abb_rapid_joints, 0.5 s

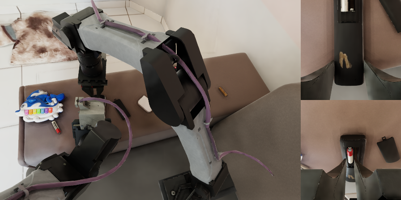R joints 32 131 110 -68 1 45, 345 13 51, 1 -1 -100, -23 -97 0, 12. L joints -55 83 24 8 -29 -31, 222 34 19, 72 -16 -67, -22 -98 1, 46. Camera 55 1 586, 38 -26 -89, -29 -95 16
T_ROB_R: MoveAbsJ [32.2,131.3,109.8,-68.1,0.8,45.2], vmax, fine, tool0;
T_ROB_R: g_MoveTo 12.4;
T_ROB_L: MoveAbsJ [-54.6,82.7,24.3,7.5,-29.4,-31.5], vmax, fine, tool0;
T_ROB_L: g_MoveTo 46.3;

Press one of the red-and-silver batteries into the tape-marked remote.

T_ROB_R: MoveAbsJ [32.5,131.4,108.9,-67.3,0.5,45.1], vmax, fine, tool0;
T_ROB_R: g_MoveTo 3.6;
T_ROB_L: MoveAbsJ [-54.7,82.9,23.9,8.3,-29.1,-31.3], vmax, fine, tool0;
T_ROB_L: g_MoveTo 0.3;
